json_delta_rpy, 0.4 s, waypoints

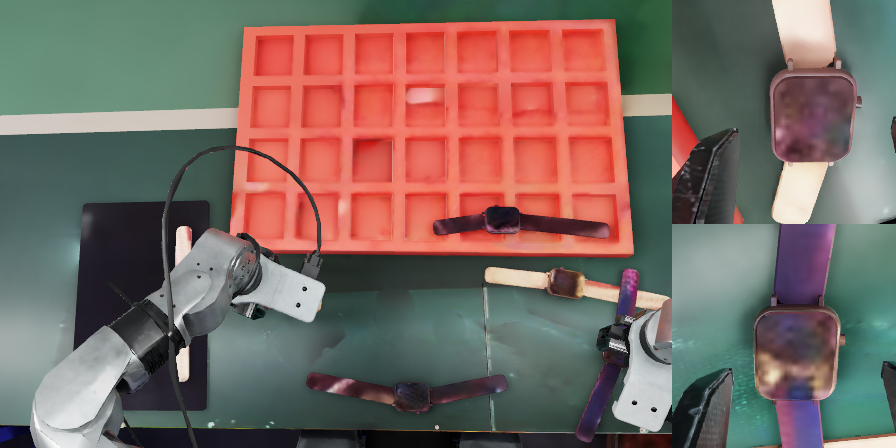R 193 -264 41, -6 3 -100, 34 94 0, 50. L 269 172 42, -4 -7 -100, -93 36 1, 49. Camera 158 9 845, 24 9 -97, 0 -100 -9

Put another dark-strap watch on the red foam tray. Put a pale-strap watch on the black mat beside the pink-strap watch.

{"right": {"position": {"x": 3.6, "y": -2.6, "z": -24.4}, "rotation": {"roll": -0.2, "pitch": 0.2, "yaw": -0.1}}, "left": {"position": {"x": 1.1, "y": 5.2, "z": -24.4}, "rotation": {"roll": 0.7, "pitch": -0.1, "yaw": -0.4}, "grip": 0.61}}
